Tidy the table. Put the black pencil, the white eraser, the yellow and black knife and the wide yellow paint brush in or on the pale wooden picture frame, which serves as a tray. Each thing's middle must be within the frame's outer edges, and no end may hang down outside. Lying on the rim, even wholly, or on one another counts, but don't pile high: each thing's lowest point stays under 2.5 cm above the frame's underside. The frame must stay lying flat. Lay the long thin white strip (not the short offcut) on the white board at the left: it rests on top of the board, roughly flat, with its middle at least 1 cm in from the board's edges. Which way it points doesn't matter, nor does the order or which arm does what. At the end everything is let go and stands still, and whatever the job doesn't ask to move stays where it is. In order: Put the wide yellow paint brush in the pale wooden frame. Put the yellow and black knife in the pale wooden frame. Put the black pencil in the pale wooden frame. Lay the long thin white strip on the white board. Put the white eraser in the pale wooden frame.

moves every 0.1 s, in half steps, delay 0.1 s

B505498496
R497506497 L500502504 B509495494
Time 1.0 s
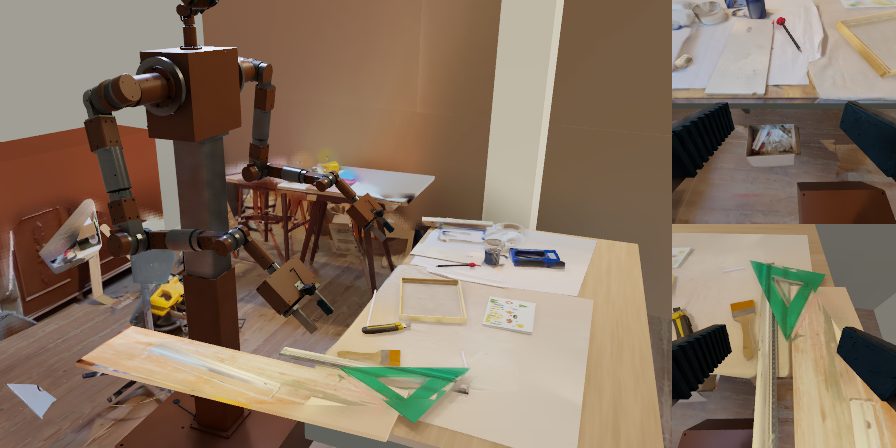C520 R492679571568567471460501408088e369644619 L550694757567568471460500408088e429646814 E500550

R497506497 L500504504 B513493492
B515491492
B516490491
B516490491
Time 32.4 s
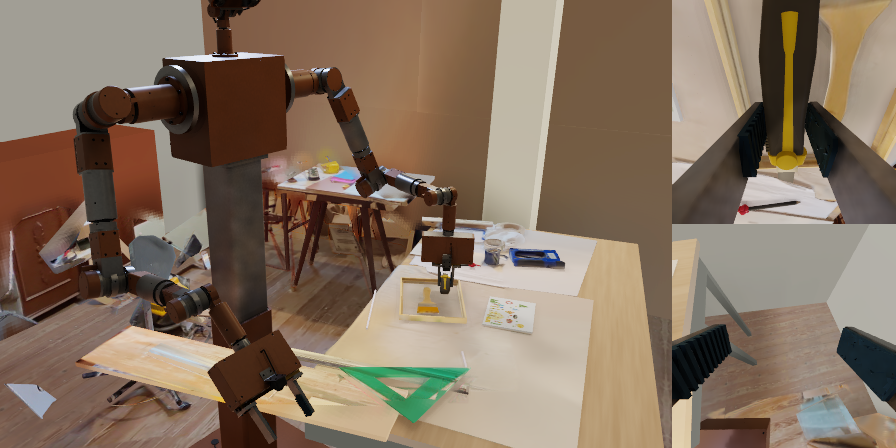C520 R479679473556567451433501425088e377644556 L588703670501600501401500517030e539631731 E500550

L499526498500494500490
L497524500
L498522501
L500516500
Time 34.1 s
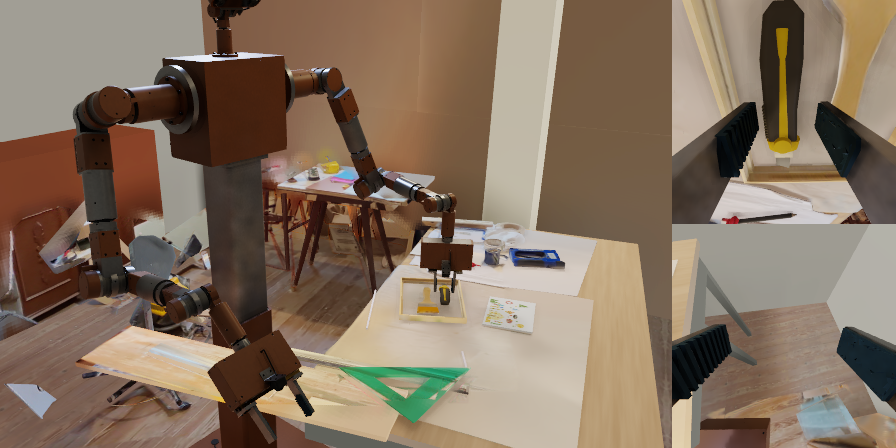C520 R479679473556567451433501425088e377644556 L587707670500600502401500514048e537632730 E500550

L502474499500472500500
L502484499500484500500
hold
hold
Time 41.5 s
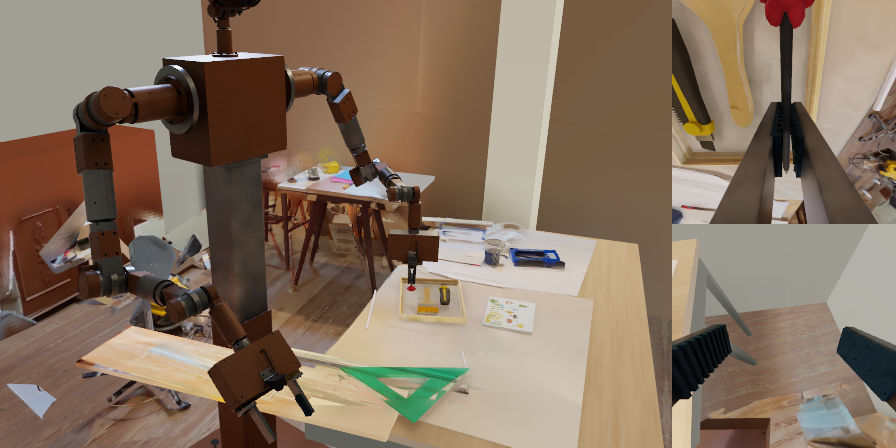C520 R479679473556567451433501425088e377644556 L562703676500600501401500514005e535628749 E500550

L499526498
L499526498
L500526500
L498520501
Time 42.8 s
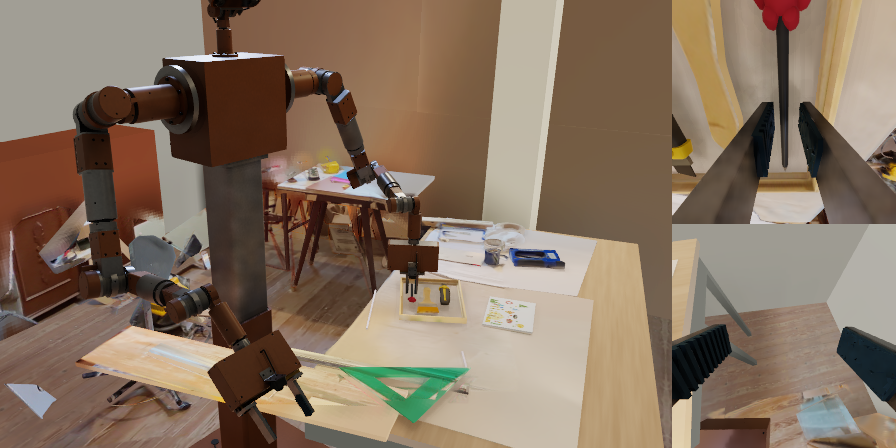C520 R479679473556567451433501425088e377644556 L562711675500600501401500514019e533630748 E500550

L502474499500500500531
L502474499500500500531
L500472500500500500521
L500472500499500498509
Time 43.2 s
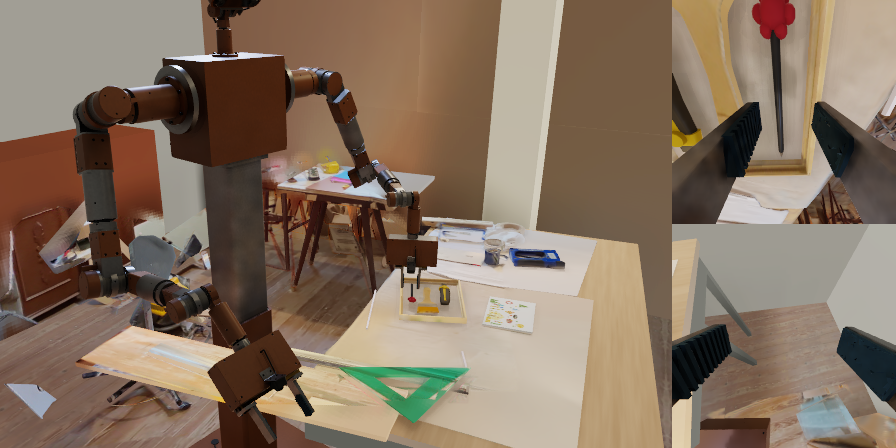C520 R479679473556567451433501425088e377644556 L561706676499600502401499514046e534629748 E500550

L503474500
L500474500
L500484500
hold
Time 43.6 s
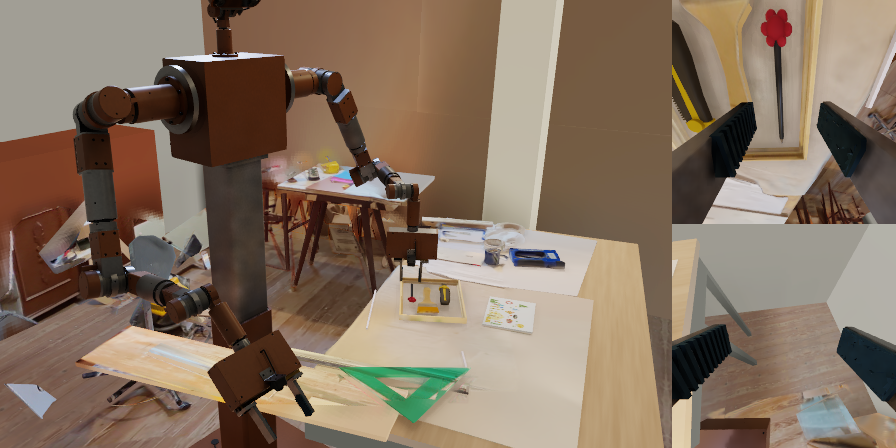C520 R479679473556567451433501425088e377644556 L561700676500600501401500514050e535628749 E500550

hold
hold
L485504489501500502500e499506490
L445514458503500503500e491518465
L399520423501502504500e483534438
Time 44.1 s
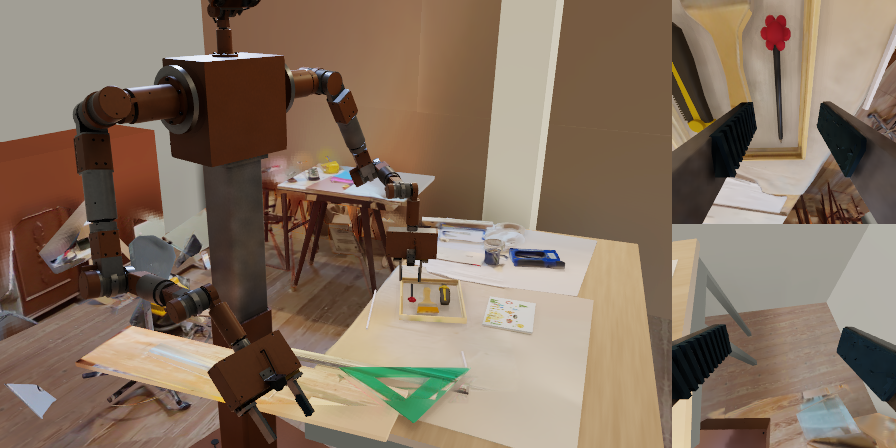C520 R479679473556567451433501425088e377644556 L558701674500600502401499514050e535629747 E500550

L372514399e476538420
L369504396497506500500e474536412
L390494412496506498500e477528425
L431492444499504498500e485516449
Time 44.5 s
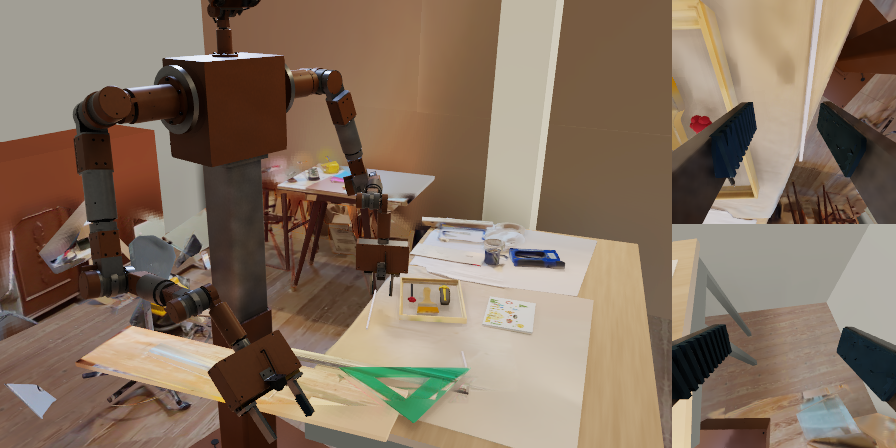C520 R479679473556567451433501425088e377644556 L533703655499600502401499516050e531636733 E500550

L474496475e493506477
L495500494
hold
hold
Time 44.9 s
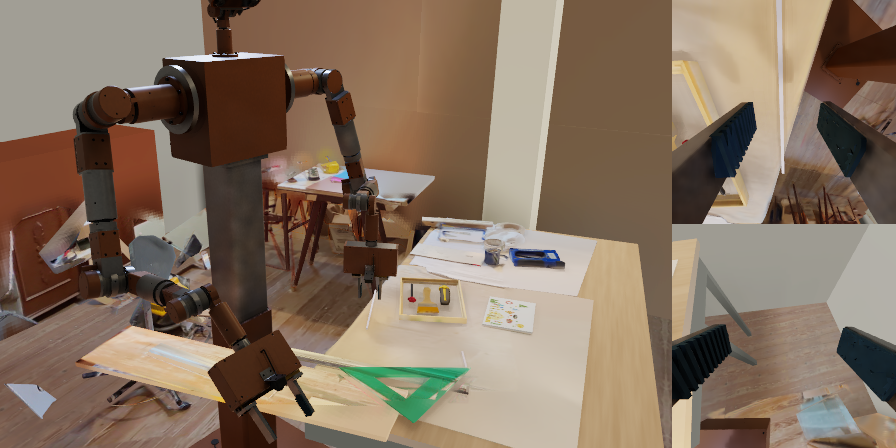C520 R479679473556567451433501425088e377644556 L527702649499600501402499517050e529638726 E500550

hold
L500510500499500498482
L503522500499500498482
L504526502501500502490
L504526502e476510500
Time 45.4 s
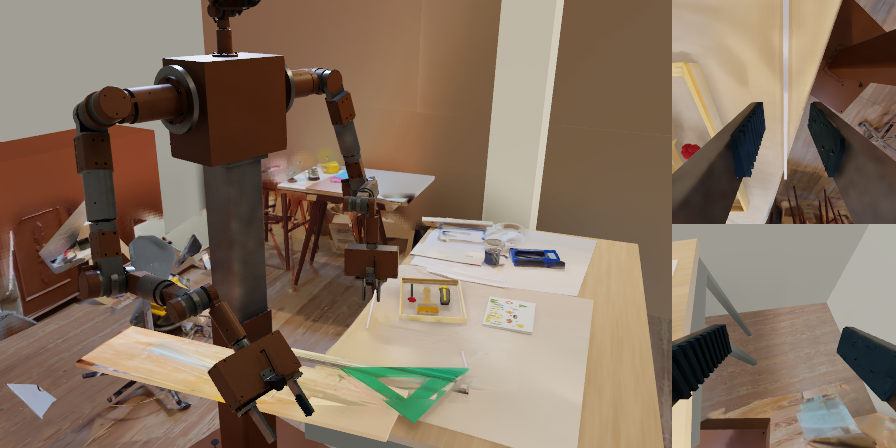C520 R479679473556567451433501425088e377644556 L528705649500600500401500517035e529638727 E500550

L504526499e472512501
L502526499
L498526501
L498524501
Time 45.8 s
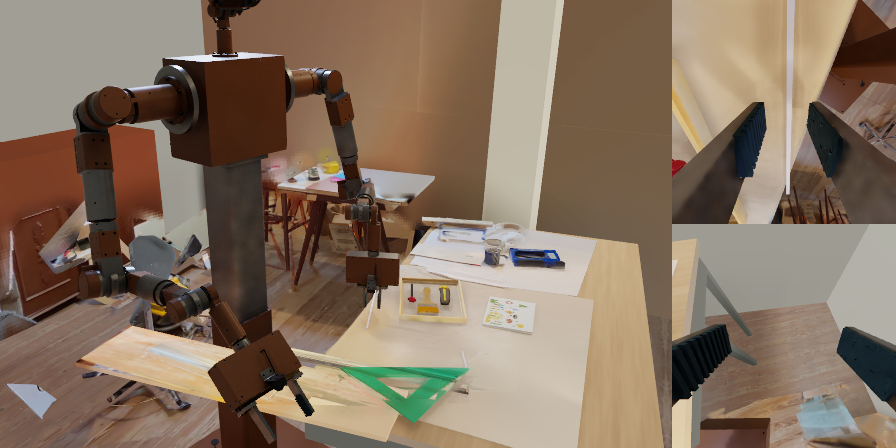C520 R479679473556567451433501425088e377644556 L529711649500600501401500517033e525639727 E500550

L498516501
L500510500500500500489
L500510500500500500489e484506500
L500506500500500500473e486506502
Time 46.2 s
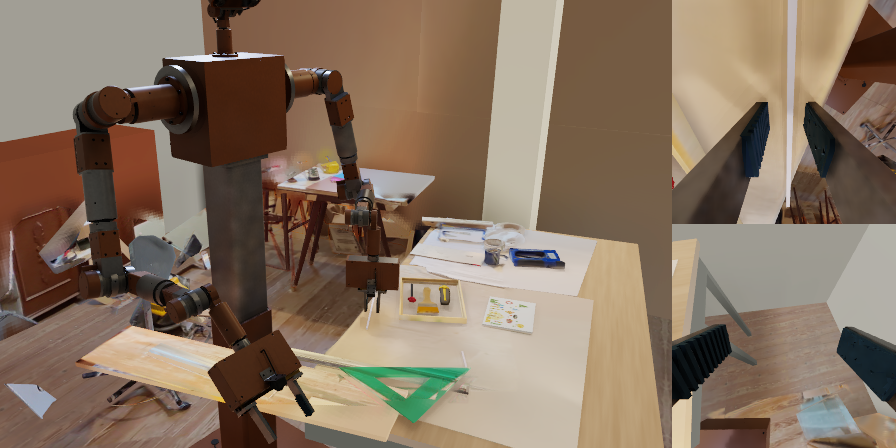C520 R479679473556567451433501425088e377644556 L529714649500600501401500517026e525640727 E500550

L497502500500500500476
L498500501500500500486
hold
hold
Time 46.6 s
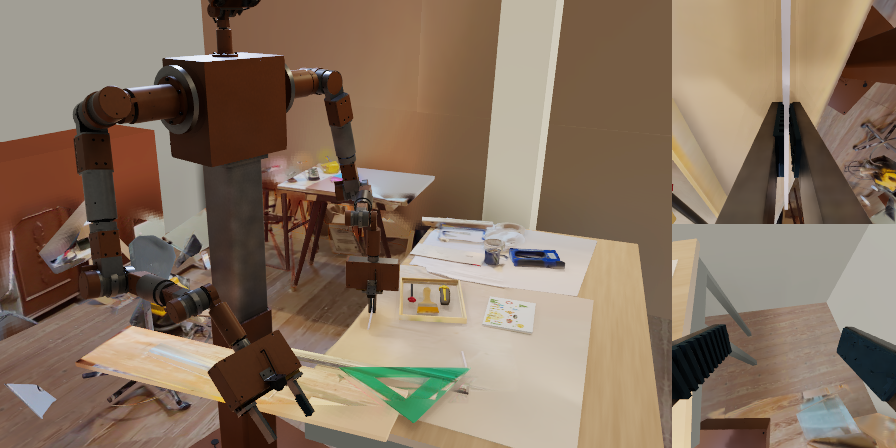C520 R479679473556567451433501425088e377644556 L529714649500600501401500517004e523640727 E500550

hold
L500488500
L500476500
L500472497
L502474499
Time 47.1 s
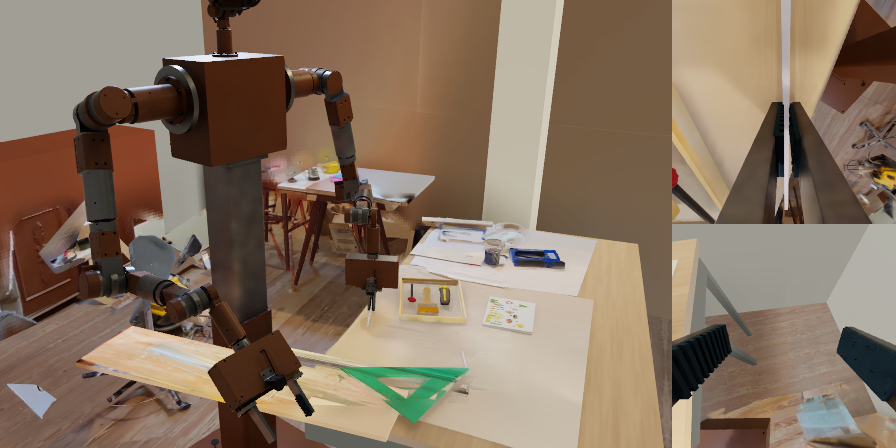C520 R479679473556567451433501425088e377644556 L528711649500600501401499517004e523640727 E500550

L500474500
L500472500
L502484499
hold
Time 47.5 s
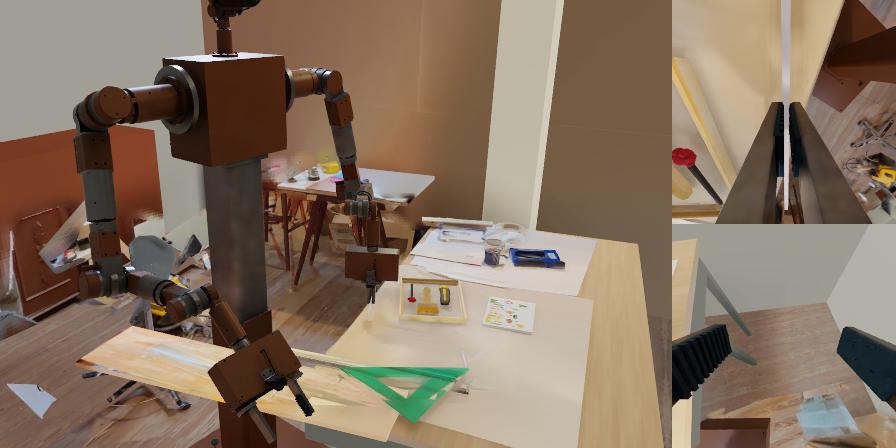C520 R479679473556567451433501425088e377644556 L528706649499600501401499517004e524640727 E500550

hold
hold
L514498522500496500498e507494520
L547488573503488503498e527476569
L584466626503480503498e549450616
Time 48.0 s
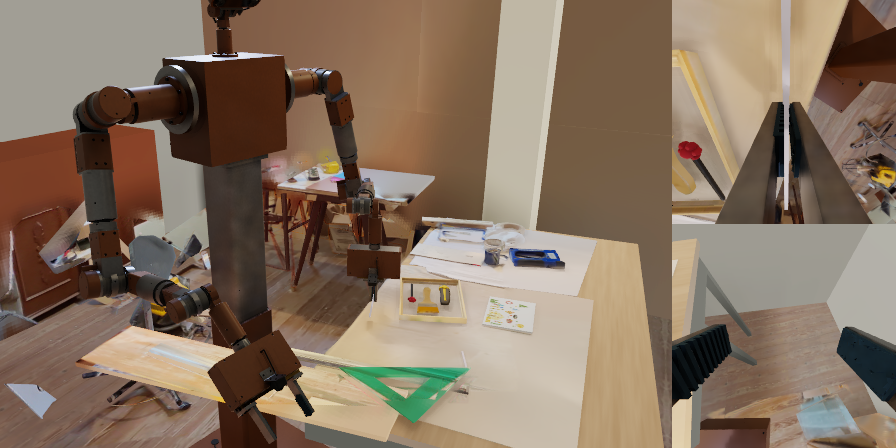C520 R479679473556567451433501425088e377644556 L531705653499600501401499515004e527637731 E500550

L605440650501478502498e560424644
L605418647500482497498e563404641
L588416614500490494498e554406612
L549442566500496494498e532436565
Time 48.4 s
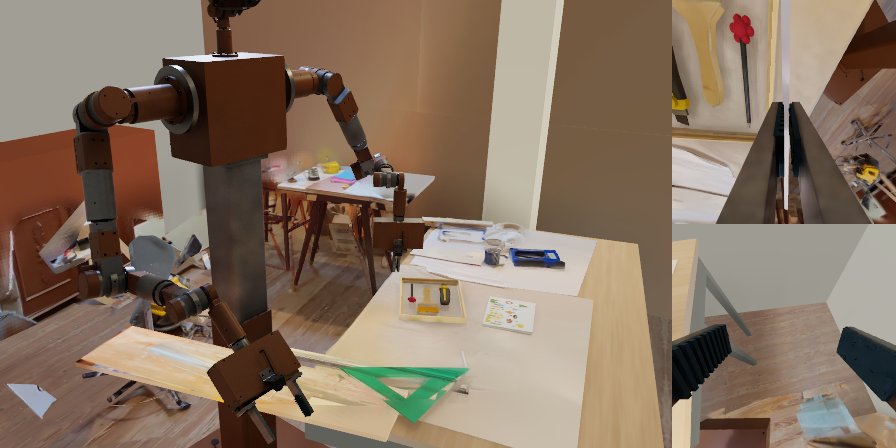C520 R479679473556567451433501426088e377644556 L551691681498600501400498501003e537624756 E500550

L523476527e514472525
L504496507
hold
hold
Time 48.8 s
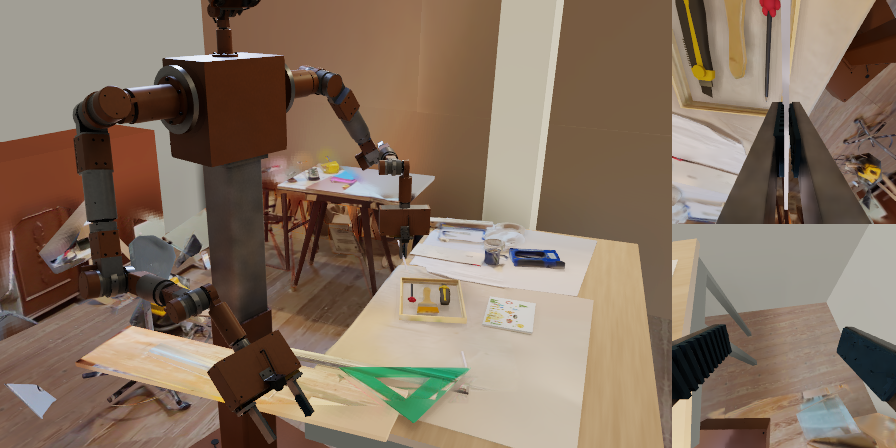C520 R479679473556567451433501425088e377644556 L555686687500600501400500500003e541616763 E500550

hold
L510502502500498500498e502500499
L535510513502490499498e497502500
L566520530505478496498e493502504
L590528549506468495498e490504506
L611530571506460495498e485504507
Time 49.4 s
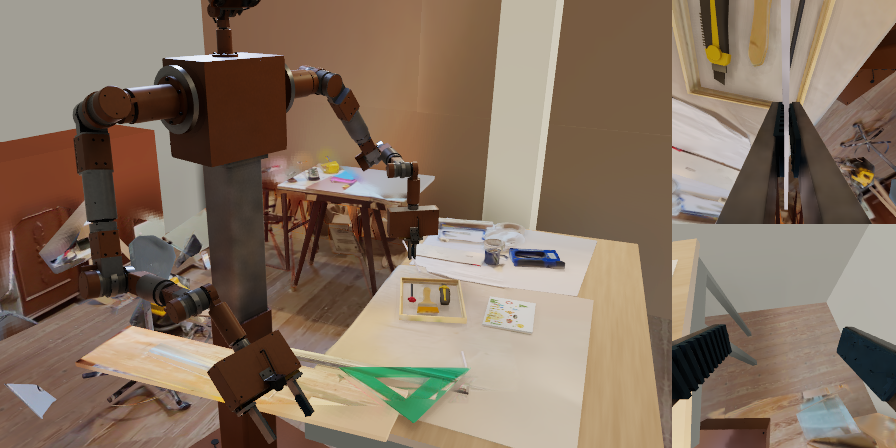C520 R479679473556567451433501425088e377644556 L566688692502600503401502488003e540616764 E500550

L618532594505454496498e481506508
L615530612503448497498e479506510
L607526627502444499498e478506508
L589526637499444498498e477506510
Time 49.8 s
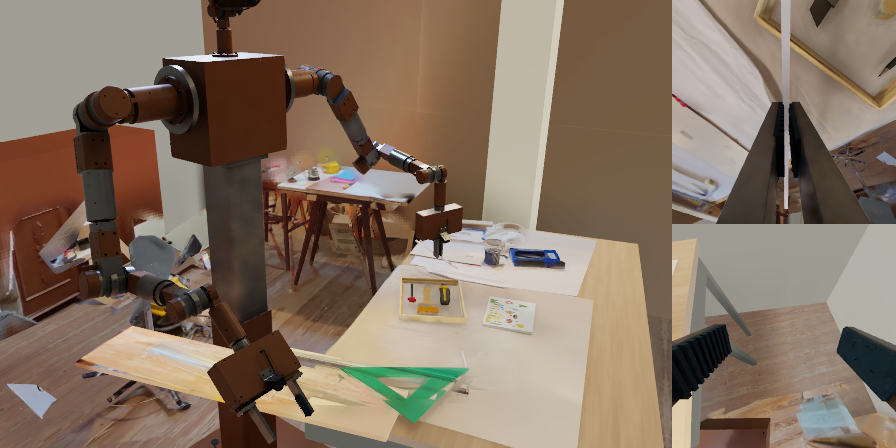C520 R479679473556567451433501425088e377644556 L591695713503600507412506453003e536617766 E500550

L569526644496444501498e477506510
L548524641494446502498e475508508
L530520624493452501498e478508505
L512518606493460501498e480506507
